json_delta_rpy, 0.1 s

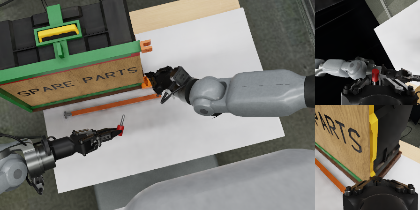R 461 -49 86, 54 46 -71, 65 -76 0, 0. L 268 70 292, 10 -94 -32, 49 33 -81, 17. Camera 120 1 1197, 20 -5 -98, -25 -97 0

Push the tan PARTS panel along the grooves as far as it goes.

{"right": {"position": {"x": -0.8, "y": -3.5, "z": 0.1}}, "left": {"grip": 0.00}}
